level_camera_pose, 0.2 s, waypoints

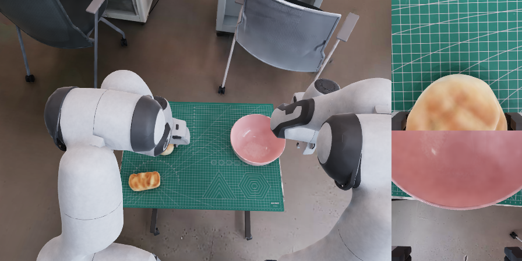R 362 991 506, 0 100 0, -5 0 100, 77. L -120 1090 512, 0 100 0, 100 0 -5, 78. Camera 1120, 0 89 46, 100 0 0
R590748377500600500495500600077 L470773378500600500600500495078

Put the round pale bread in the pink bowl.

R588754377500600500495500600078 L470773378500600500600500495073
